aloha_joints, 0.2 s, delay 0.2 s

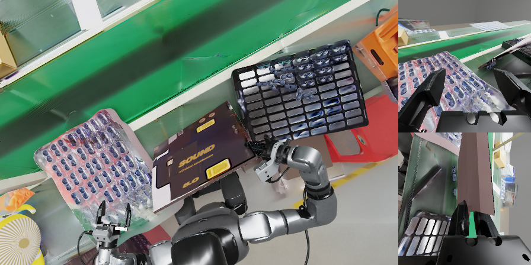R joints 17 -77 -48 -17 34 -19 78, 213 -199 285, 40 65 -65, 72 21 66, 10. L joints 16 19 75 -39 -23 46 -81, 164 276 203, 89 -39 -24, -40 -92 4, 80. Camera 287 -93 1032, 2 3 -100, -33 -94 -3
[0.284, 0.336, 1.308, -0.686, -0.399, 0.805, -1.412, 1.00, 0.295, -1.341, -0.837, -0.299, 0.589, -0.328, 1.365, 0.13]

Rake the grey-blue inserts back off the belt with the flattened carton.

[0.284, 0.336, 1.308, -0.686, -0.399, 0.805, -1.412, 1.00, 0.206, -1.366, -0.629, -0.407, 0.405, -0.278, 0.976, 0.00]
